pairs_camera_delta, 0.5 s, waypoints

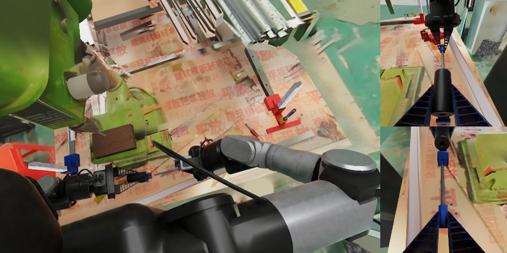R -28 162 784, -67 38 64, -22 -92 31, 16. L -201 191 758, 95 -11 28, 20 93 -31, 32. Camera 843, -11 -29 -95

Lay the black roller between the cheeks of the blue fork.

R: grip=-16 | L: position x=+1 y=+2 z=+9 rotation rx=+0.0 ry=+0.0 rz=-0.1 grip=-32
